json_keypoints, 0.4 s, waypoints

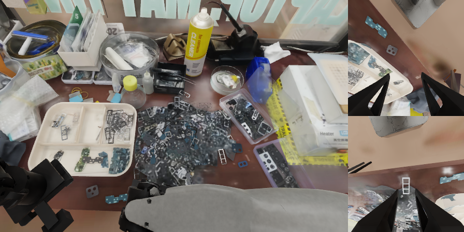R 366 15 29, 15 -6 -99, 23 97 -2, 38. L 377 250 87, 1 0 -100, -71 70 -1, 72. Camera 323 -8 586, 45 -6 -89, -4 -100 5
{"right": {"points": [347.6, 22.2, 147.1, 359.4, -12.9, 29.4, 372.5, 43.6, 28.1]}, "left": {"points": [376.1, 249.8, 207.1, 344.6, 281.9, 86.8, 409.6, 217.3, 87.4]}}

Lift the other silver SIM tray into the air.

{"right": {"points": [346.6, 21.8, 141.0, 356.8, -12.8, 22.8, 369.9, 44.7, 21.8]}, "left": {"points": [376.1, 249.8, 207.1, 344.0, 282.5, 86.8, 410.2, 216.7, 87.5]}}
